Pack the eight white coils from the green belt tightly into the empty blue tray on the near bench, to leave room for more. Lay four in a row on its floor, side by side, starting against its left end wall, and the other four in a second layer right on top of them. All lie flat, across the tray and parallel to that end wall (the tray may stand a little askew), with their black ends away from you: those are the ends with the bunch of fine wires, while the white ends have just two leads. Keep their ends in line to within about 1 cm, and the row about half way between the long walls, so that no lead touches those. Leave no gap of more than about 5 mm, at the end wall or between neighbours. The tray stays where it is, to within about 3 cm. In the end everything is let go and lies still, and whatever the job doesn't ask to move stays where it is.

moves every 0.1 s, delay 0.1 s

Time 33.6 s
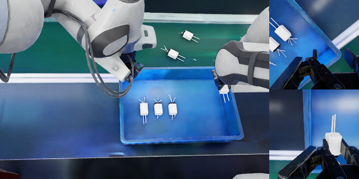C563 R584683348500600500400500492027e583551250 L496684360499600500423499564056e426560284

R470501489 L456497527499540499500
R474501489 L467496520500532499500
R460501483500503500490 L462496531500540498500
R470500485501503500490 L473496523499531498500
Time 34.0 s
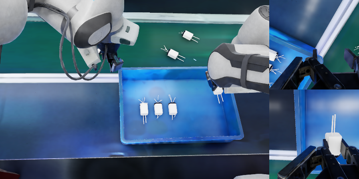C563 R578683347500600499400500490027e583551250 L484685368498600500450499587056e423560285

R461510481501503500490 L471497536499541498500
R454519478501503501490 L470500546498551499500
R457532479502504501490 L475502557498562499500
R463543483502503500490 L480504565497566499500
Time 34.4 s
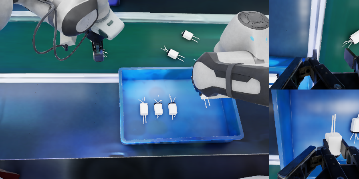C563 R566686343500600498401500490027e582551251 L474683379498600502492498600056e419562288

R479552489501503500490 L493507563496563498500
R489556494500503501490 L504509559496559497500
R497550497500503501490 L512520546496546497500
R500542499500503500490 L514530534497535497500
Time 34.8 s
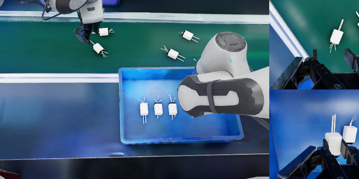C563 R559699339500600500400500490027e580551260 L468684397497600502552500586056e413571301

R502527500 L512540519497522497500
R501513501 L511546509498514497500
R500503502 L508546504498508498500e505524519
R500498502502502499490 L506545503500505498500e506521516
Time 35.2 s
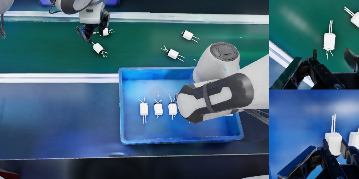C563 R559708338500600498400499491027e580552272 L470696402498600500569501573056e412582310

R501498501502502499490 L504532503500504498500
R501498500 L504519503501504498500
R502498500 L503507504501503498500
R502498500 L502499505501503499500
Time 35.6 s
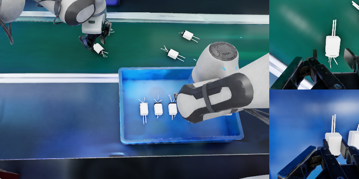C563 R559708339500600499400500492027e580552272 L470707402499600499570502571056e413587314

R502499499 L502497504501503499500
R502499498 L502497503501503499500
R502499497 L502498502
R502499497 L502498501
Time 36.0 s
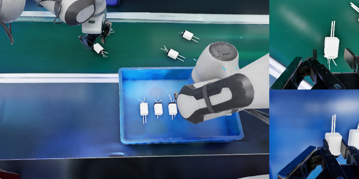C563 R559708339500600499400500493027e580552272 L470707403499600499570501571056e413587314

R501499498 L502498501
R501498499 L501498501
R501498500
R501498500
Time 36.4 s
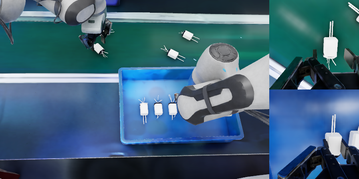C563 R559708339500600499400500493027e580552272 L471707403499600500572501570056e413587314

R501498500
hold
hold
hold
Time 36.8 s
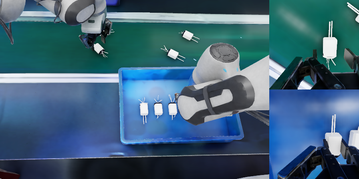C563 R559708339500600500400500493027e580552272 L471707404500600500572500569056e413587314

hold
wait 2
R499507501 L500506500
R499513503 L500513501
R499513503 L500520503
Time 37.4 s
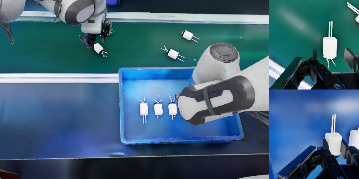C563 R560708339501600500400501493027e580552271 L471707404500600500572500569056e413587315

R498513503 L501526504
R497512503 L502523503
R497511503 L503517504
R497510502 L503510505
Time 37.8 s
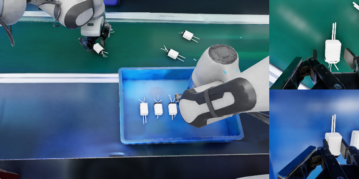C563 R560709339501600501400501492027e580553273 L470712403501600499571500570056e413589316

R498507503 L502505506
R498504503 L502504506
R499501504 L502504505
R500499503 L502505503
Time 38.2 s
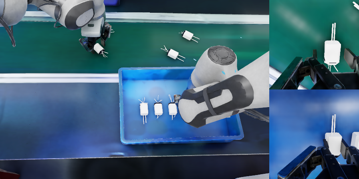C563 R559711339500600500400500493027e580553276 L470712404501600499571500570056e413590316

R501498501 L501505502
R501498499500500500516 L500504501500499500460
R501498498500500500516 L499502501500499500460
R501498498500500500516 L499500500500499500460
